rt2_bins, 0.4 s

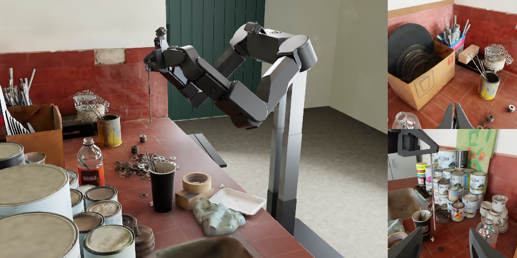R 643 -43 419, 55 83 -2, 83 -55 0, 46. L 716 132 483, 57 -79 -21, -81 -59 0, 2. Base. Camera 1149 1647 792, -35 -87 -34, -93 38 0

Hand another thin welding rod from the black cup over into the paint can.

0 123 161 143 129 122 138 137 108 91 125 124 126 110 255 128 128 128
